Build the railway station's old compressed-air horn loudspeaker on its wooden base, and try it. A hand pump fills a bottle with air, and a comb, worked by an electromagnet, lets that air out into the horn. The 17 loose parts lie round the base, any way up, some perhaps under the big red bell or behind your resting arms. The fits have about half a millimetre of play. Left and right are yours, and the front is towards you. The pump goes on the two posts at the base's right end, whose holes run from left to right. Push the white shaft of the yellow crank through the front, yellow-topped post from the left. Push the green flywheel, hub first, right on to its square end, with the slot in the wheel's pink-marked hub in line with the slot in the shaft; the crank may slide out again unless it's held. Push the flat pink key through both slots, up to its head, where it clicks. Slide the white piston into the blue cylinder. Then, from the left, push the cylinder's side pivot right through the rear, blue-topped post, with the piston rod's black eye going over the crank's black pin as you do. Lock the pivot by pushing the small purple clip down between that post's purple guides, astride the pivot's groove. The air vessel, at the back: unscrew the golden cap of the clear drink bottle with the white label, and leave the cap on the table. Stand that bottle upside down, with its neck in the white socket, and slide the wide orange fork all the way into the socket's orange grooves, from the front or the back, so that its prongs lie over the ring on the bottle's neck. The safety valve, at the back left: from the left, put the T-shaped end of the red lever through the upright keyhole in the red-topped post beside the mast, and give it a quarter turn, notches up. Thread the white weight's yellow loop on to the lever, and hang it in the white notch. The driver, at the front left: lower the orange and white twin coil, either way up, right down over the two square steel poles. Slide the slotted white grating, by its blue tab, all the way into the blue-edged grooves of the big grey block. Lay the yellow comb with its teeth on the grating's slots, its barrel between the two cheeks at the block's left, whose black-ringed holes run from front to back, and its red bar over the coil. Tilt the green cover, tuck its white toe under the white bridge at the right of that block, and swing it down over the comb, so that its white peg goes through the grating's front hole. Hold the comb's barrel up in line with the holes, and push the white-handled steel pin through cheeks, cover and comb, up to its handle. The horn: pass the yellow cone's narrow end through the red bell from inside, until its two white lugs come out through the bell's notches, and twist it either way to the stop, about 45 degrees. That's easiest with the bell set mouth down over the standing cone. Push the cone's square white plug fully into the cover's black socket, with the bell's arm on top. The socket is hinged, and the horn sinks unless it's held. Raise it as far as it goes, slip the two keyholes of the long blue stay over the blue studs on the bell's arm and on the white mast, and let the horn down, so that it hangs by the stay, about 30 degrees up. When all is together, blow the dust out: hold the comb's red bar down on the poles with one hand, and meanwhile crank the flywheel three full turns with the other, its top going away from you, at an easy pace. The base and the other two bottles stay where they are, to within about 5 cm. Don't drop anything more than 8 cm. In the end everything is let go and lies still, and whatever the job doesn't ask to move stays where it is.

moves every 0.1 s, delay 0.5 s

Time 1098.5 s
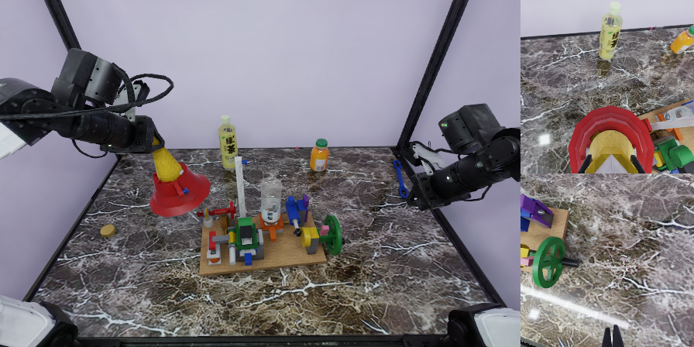C541 R581612353479588542596509527000 L443585373525568568597485479028

L502510506
L501510505
L502510504
L502510504
L501509504
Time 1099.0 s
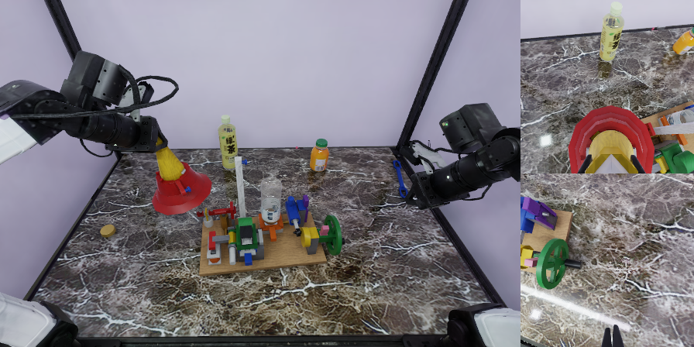C541 R580611353478588542595510528000 L444587375525569568597486479028

L501506502
L501502501
hold
L501504506500500501490
L501509512
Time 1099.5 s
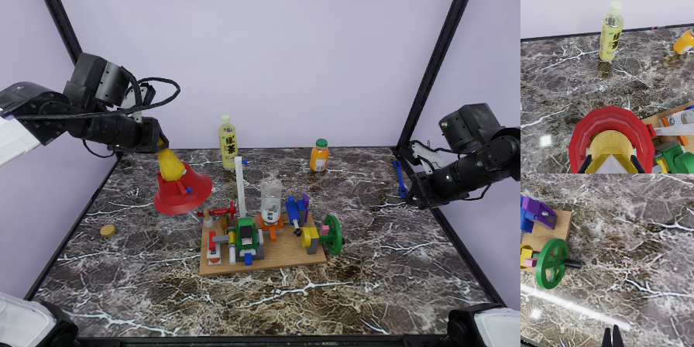C541 R580612353478588542595510528000 L444588376525569568597486478028

L501514518500500502490
L501516521500501503490
L502515521501501503490
L503512521502501502490
L503511521502501502490
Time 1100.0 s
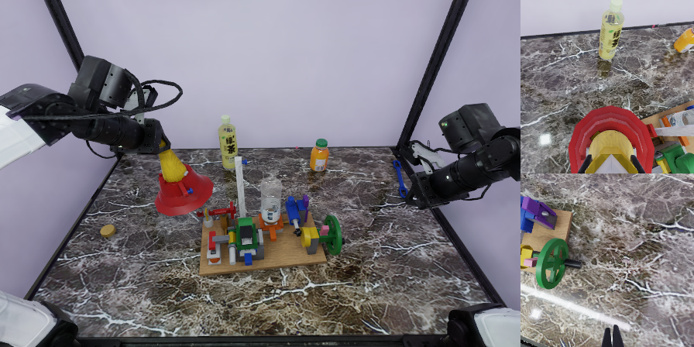C541 R580612353478588542595510528000 L444590377525570567597486478028

L502512521
L502512522501501502490
L502512521
L503512521501502502490
L503511521502502502490
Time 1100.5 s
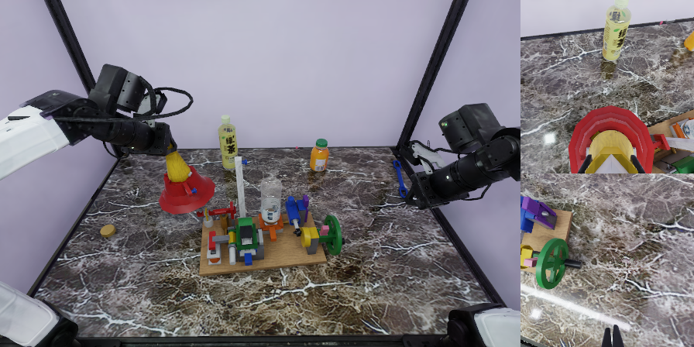C541 R580612353478588542595510528000 L445596385523571567597489478028

L503510521502502502490
L502509522502501502490
L502509522
L502508522502501502490
L503505523503501501490
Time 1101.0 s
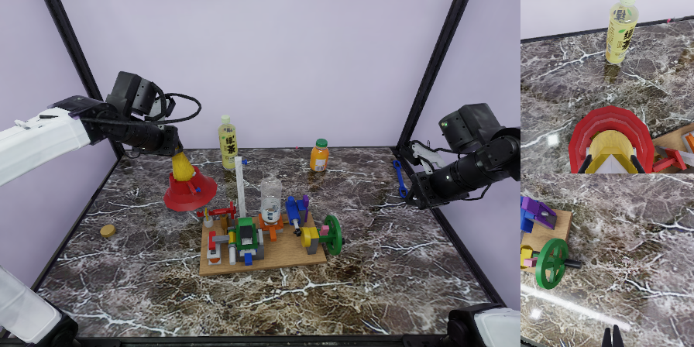C541 R580612353478588542595510528000 L445603393521572566597492477028

L504502523503502501490
L504500525504501501490
L504498525504501501490
L504499525505501501490
L503499525504501501490
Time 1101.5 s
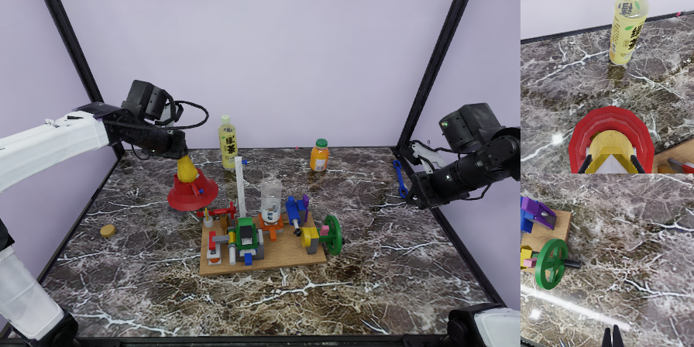C541 R580611353478588542595510528000 L446612401519574565597495476028

L503500525504501501490
L503499526504501501490
L503499525504501501490
L503500525504501501490
L503501522504501501490
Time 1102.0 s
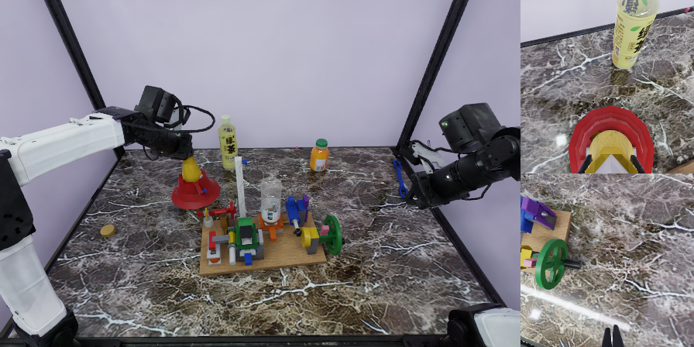C541 R580611353478588542595510528000 L447617408518574564597498475028

L503501519504501500490
L502498514503501500490
L502496511503501500490
L502495508503500499490
L502495507504500499490
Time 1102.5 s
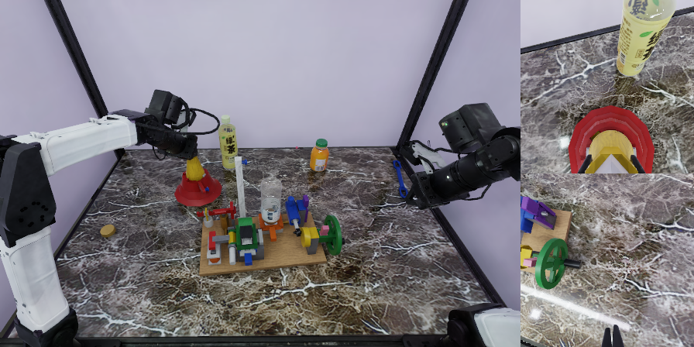C541 R580611353478588542595510528000 L447623416517575565597500474028

L502497506503500499490
L501499504
L500504502
L500508500
L500508500
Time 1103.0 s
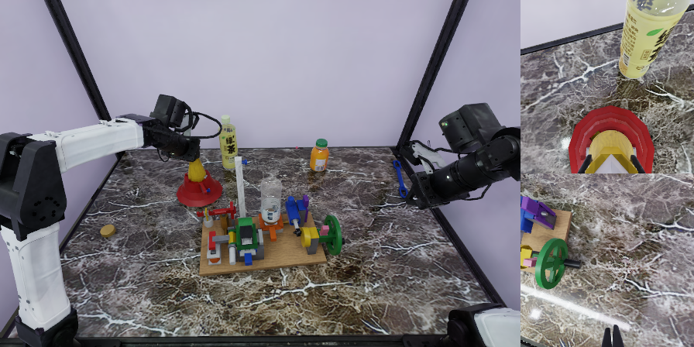C541 R580611353478588542595510528000 L447627419517574565596502473028

L499506500
L500502500
hold
hold
hold
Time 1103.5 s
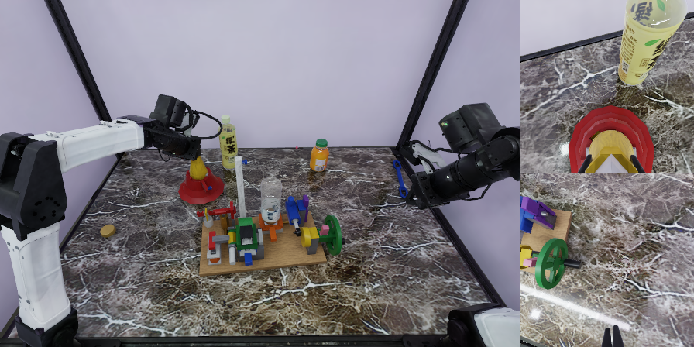C541 R580611353478588542595510528000 L448626420517572567596501473028

hold
L499502499
L499503499
L499506500
L499507500
L499507501
L499507500
L499508499
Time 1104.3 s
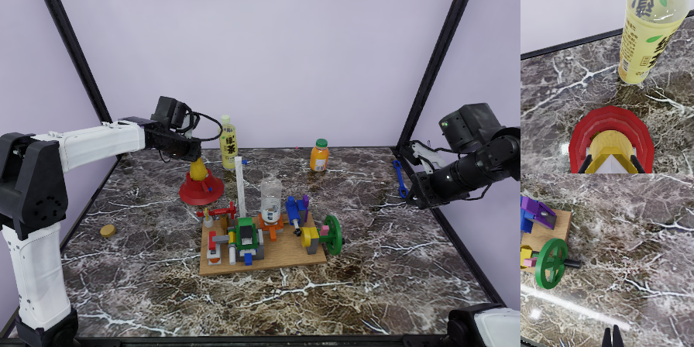C541 R580611353478588542595510528000 L448628420517573566596501473028

L499508499
L498508498
L498508498
L498508497
L498508497
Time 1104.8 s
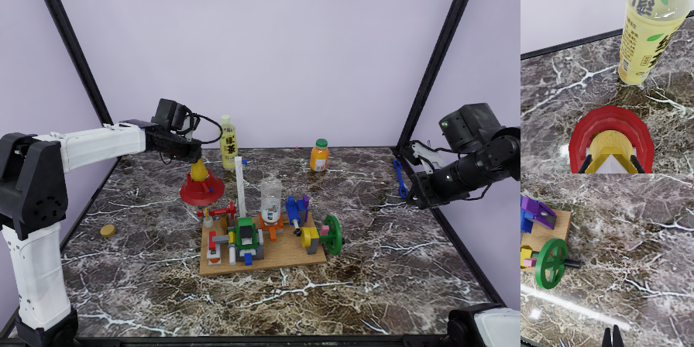C541 R580611353478588542595510528000 L448629421518572567596501473028

L498508497
L498508497
L498507497
L498507497
L498507497
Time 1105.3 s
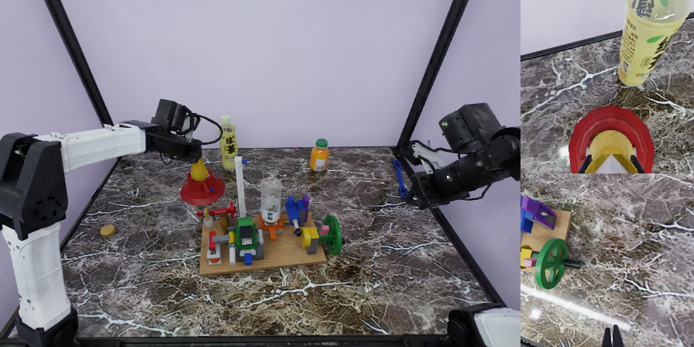C541 R580611353478588542595510528000 L448629421518571568596501473028

L498507497
L498507497
L498507497
L498507497
L499507497
L498507497
L499504498499500501490
L499502499
L499502499499500500521
L499502499499500500521
L499502499499500500518
L501496501
L502491502
L502490502
L502490502
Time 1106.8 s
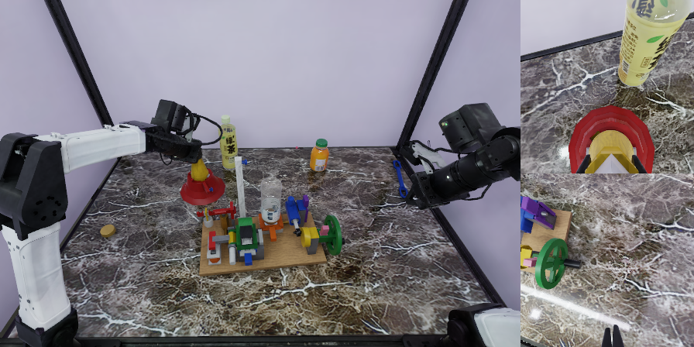C541 R580611353478588542595510528000 L448630421518571568596501473038

L502490502
L502490502
L504491502505501498500
L505493501507501498500
L505494501514501496500
L505494500520501494500
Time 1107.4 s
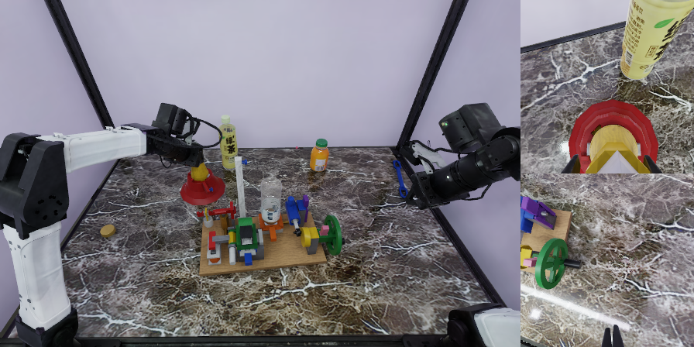C541 R580611353478588542595510528000 L447632420517573566596501474048

L505488501526501493500
L506477507532501491500
L507469512536501489500
L507466512537500489500
L507465511537500489500
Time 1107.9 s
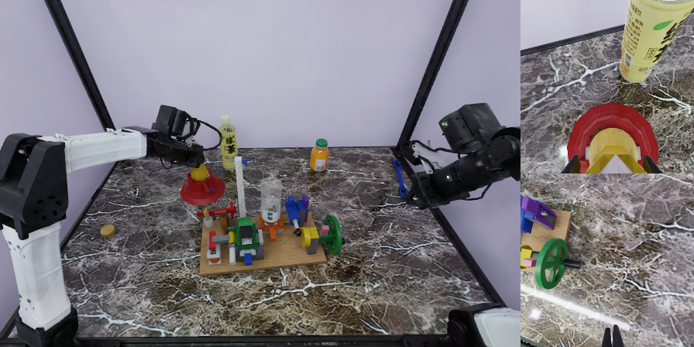C541 R580611353478588542595510528000 L447634420518571568596501473048

L507464509536500489500
L506467508535500489500
L505475506533500490500
L504484503531500491500
L503486500529500492500
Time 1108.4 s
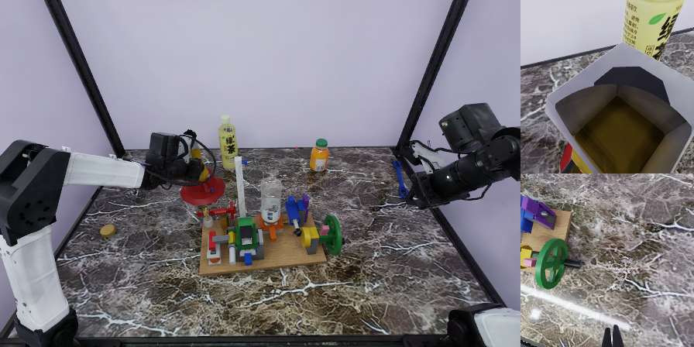C541 R580611353478588542595510528000 L447638420524551583596501472048

L502483498525499493500
L501479496522499493500
L500479495517499495500
L500484494512500496500
L500492494507500498500
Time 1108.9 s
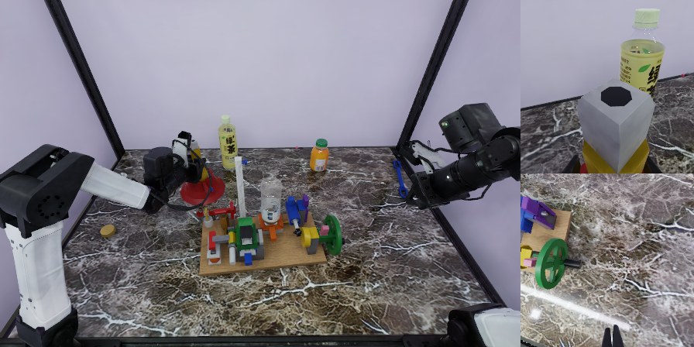C541 R580611353478588542595510528000 L448633423528519594596501471048

L500498494504499498500
L501502493
L501504493
L501504494
L501502496
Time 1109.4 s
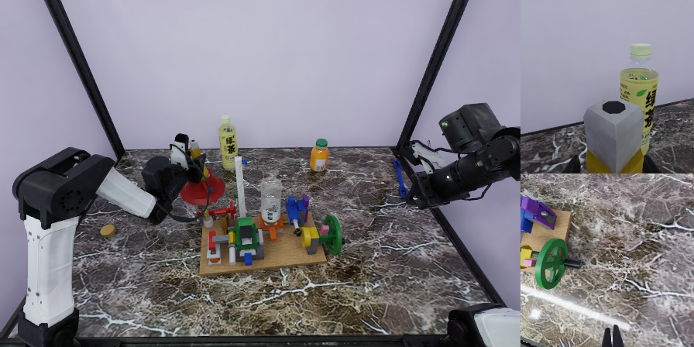C541 R580611353478588542595510528000 L449628424529499596596501471048

hold
hold
hold
hold
hold
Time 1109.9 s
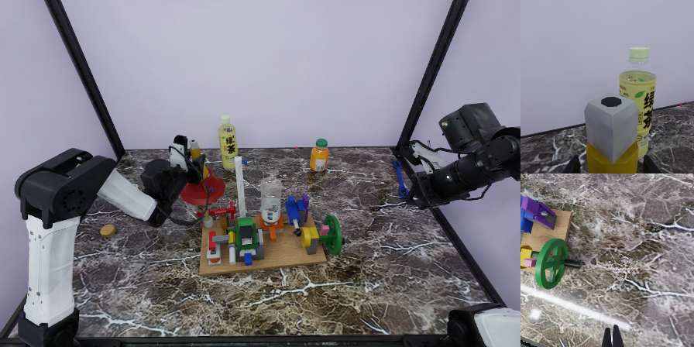C541 R580611353478588542595510528000 L449629423529497596596501471048

hold
L500501500499501501468
L501501500499501501468
L501501500499501501479
L500501501499500501488
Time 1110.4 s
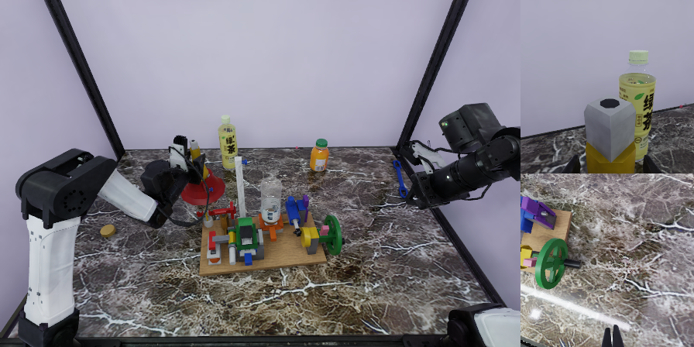C541 R580611353478588542595510528000 L449628422528495596596501472048

L500501501499500500488
L500501501499500500488
hold
hold
hold
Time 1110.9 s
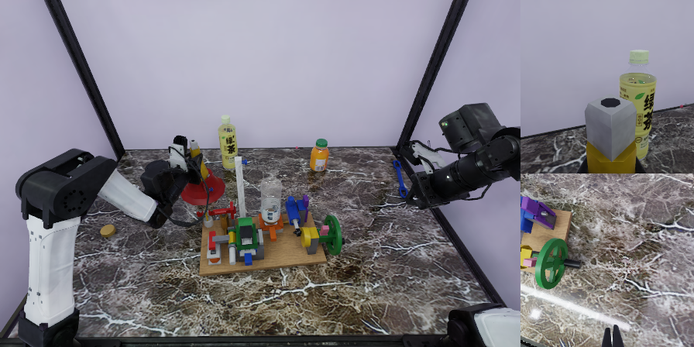C541 R580611353478588542595510528000 L448628422528495596596501472029

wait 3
L500497501
L500493501
L501481500
L501468499
L503457492
L505447486
L509444475505500498490
L512445467506500497490
L505450466501501495490
L498452470496501494490
L487450477489501491490
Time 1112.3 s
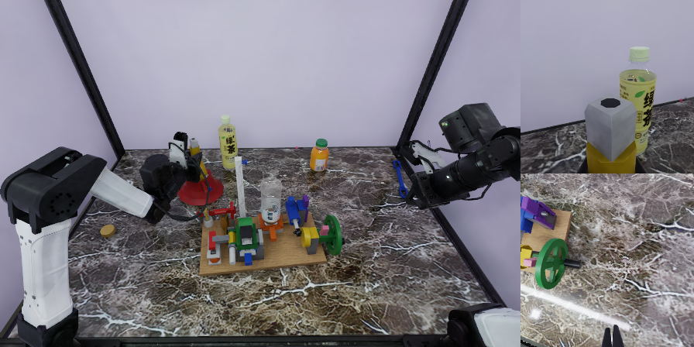C541 R580611353478588542595510528000 L449626422528503596596501472029

L481449480484501489490
L480452484479503488490
L479452487477504487490
L481455486475505487490
L484460482473506487490
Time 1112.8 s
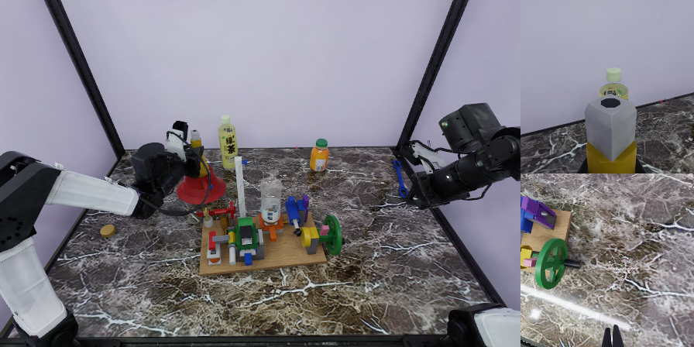C541 R580611353478588542595510528000 L453612411532507595595500468029

L486463480472507487490
L486463478472507487490
L489467475473507487490
L494472473474507487490
L506491468476507489490
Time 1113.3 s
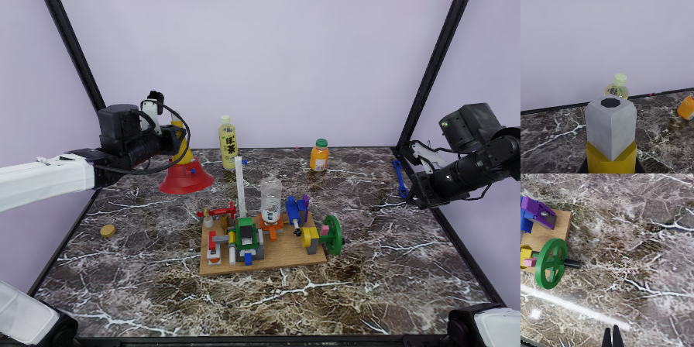C541 R580611353478588542595510528000 L445596406534528590594483470029

L515507465478506490490
L522516461481505491490
L527512460485504491490
L529505460490504491490
L526500464493503491490
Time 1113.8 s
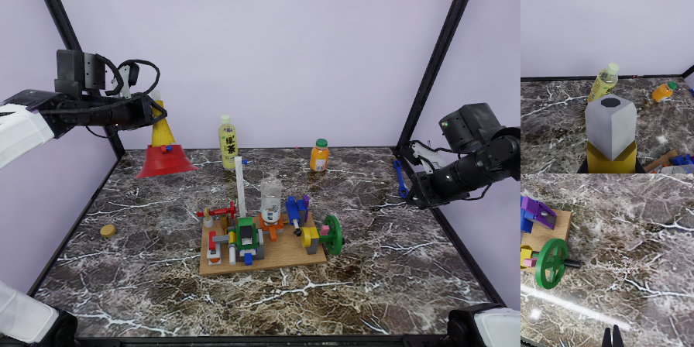C541 R580611353478588542595510528000 L438581399542549576589464474029

L520496472496501491490
L513493484498500493490
L512494489499500493490
L511493492500499494490
L511493491500500494490
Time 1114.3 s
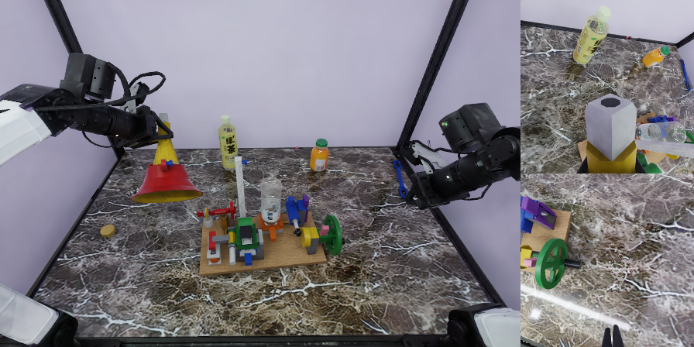C541 R580611353478588542595510528000 L445590385548564559586454480029

L511492491501500494490
L508491493502499495490
L508491494502499495490
L508491495502499495490
L508492495502499495490
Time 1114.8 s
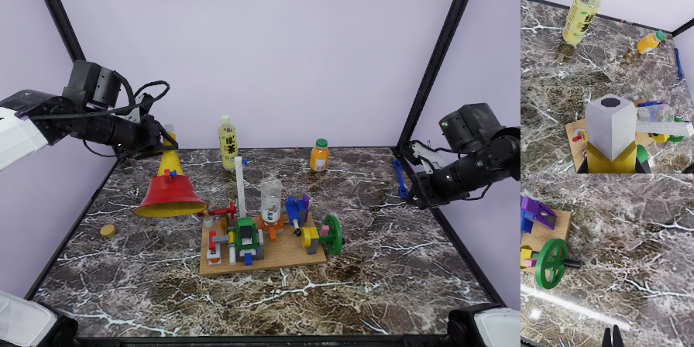C541 R580611353478588542595510528000 L449592377551567554584449483029

L506492498502499495490
L505490500503499496490
L504488502504499496490
L503488503504499496490
L504488503504499496490
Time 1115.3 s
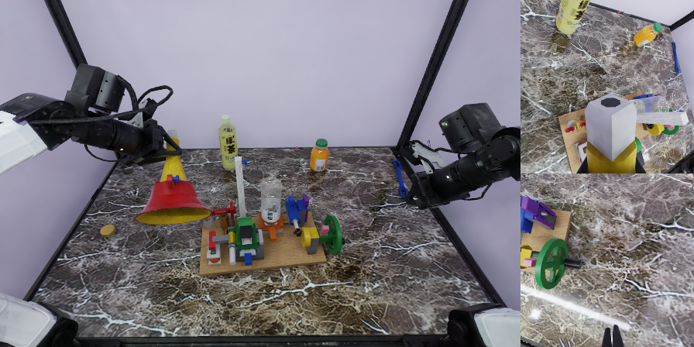C541 R580611353478588542595510528000 L452593373553568551584447484029

L504488503504499496490
L504488503505499496490
L503488504505500496490
L502490504504500497490
L502495504503500498490
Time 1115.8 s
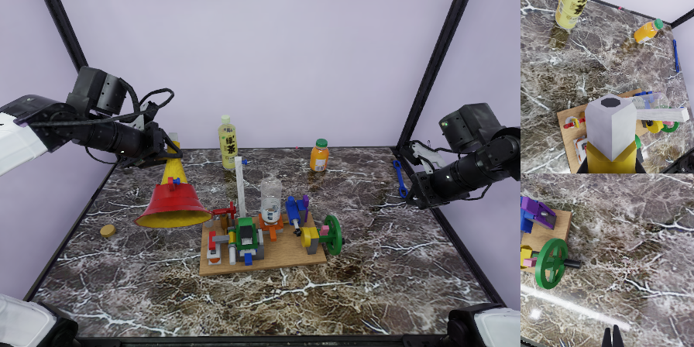C541 R580611353478588542595510528000 L452594372553569550583447485029

L502499503
L501501502
L500502501
L500503500
L500502499
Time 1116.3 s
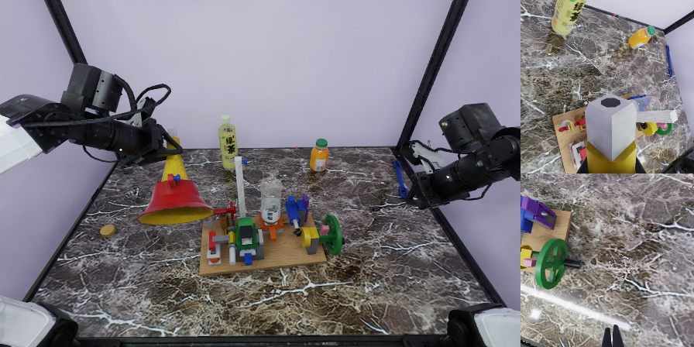C541 R580611353478588542595510528000 L453591372554565553582445484029

L500502499
L508507488496501499490
L515512475492502498490
L522516465489502497490
L523514460488502496490
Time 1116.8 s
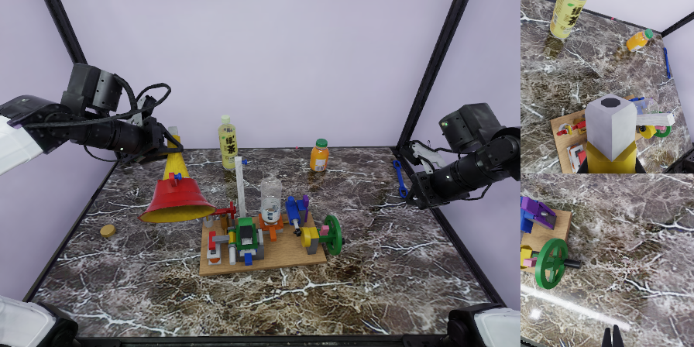C541 R580611353478588542595510528000 L453590373555564554581444483029

L520514460488500497490
L518516461487499497490
L518518461487498498490
L518518462486498498490
L518518463487498498490
L519516464487498497490
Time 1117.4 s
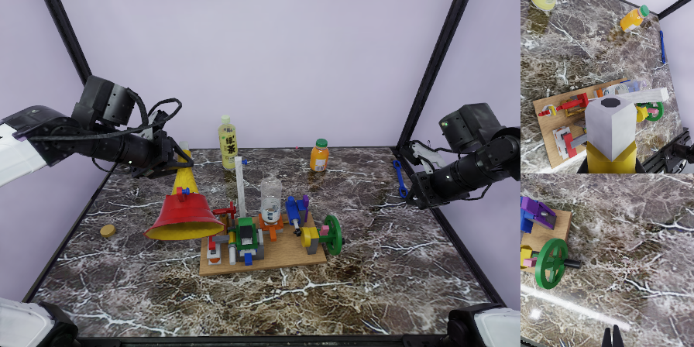C541 R580611353478588542595510528000 L461595363560567545579440484029

L519517465487498497490
L520514465488498496490
L521513466488497496490
L522513466489497496490
L522513468489497496490
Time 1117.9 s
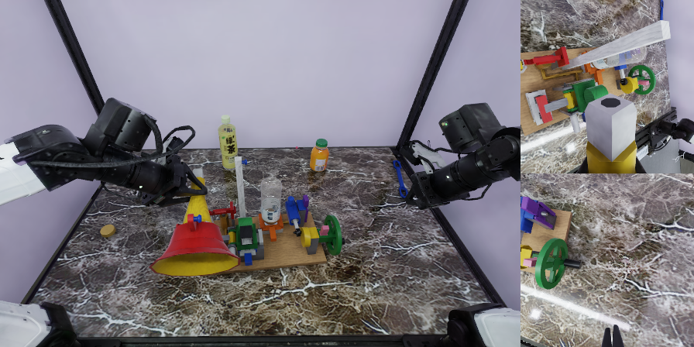C541 R580611353478588542595510528000 L470602347563571532576436491029

L522514469489497496490
L521519476491497496490
L521523482493497497490
L520532492495496498490
L521537499498496499490
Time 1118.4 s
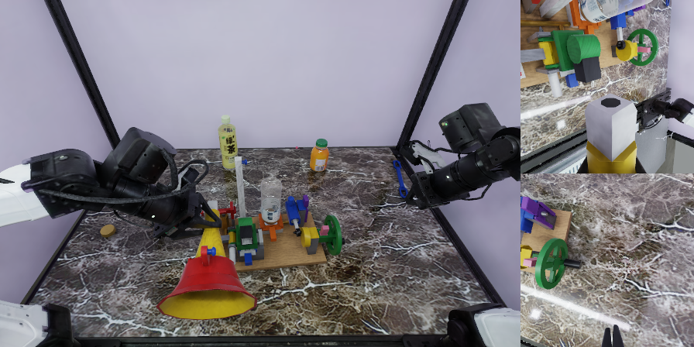C541 R580611353478588542595510528000 L479609331566573518574433499029

L521542504499496499490
L520539505501497499490
L517527506502498498490
L516519507502498497490
L515515507502498497490
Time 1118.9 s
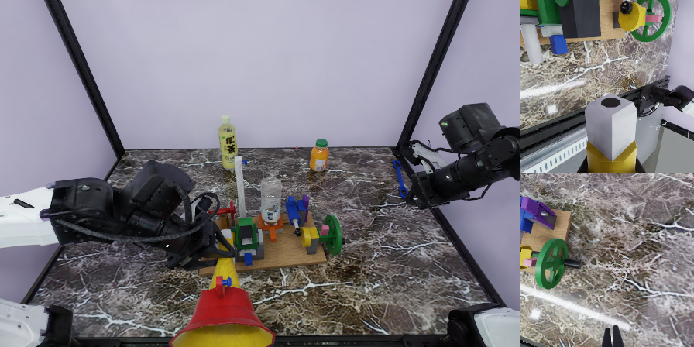C541 R580611353478588542595510528000 L485618321568572510572431506029

L513516507502498498490
L510516506
L506513507
L505509509
L503507511
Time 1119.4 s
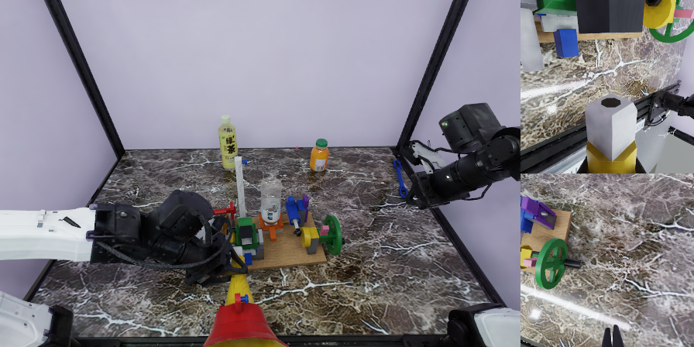C541 R580611353478588542595510528000 L490631321568572510572431508029

L502508511
L500507512
L499506513
L500505509
L501504506
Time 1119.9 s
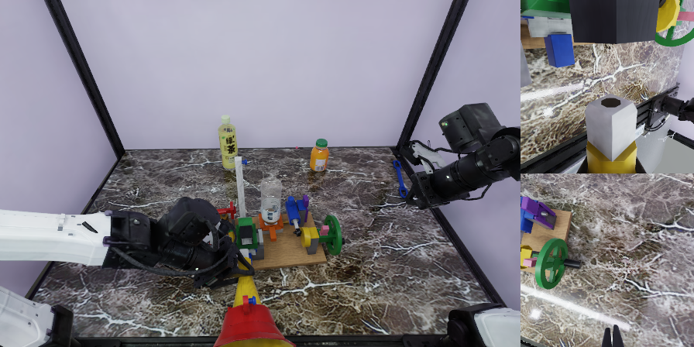C541 R580611353478588542595510528000 L493635322570571511571430508029

L501503503
L501502503
L501502503
L501502503
L501502503
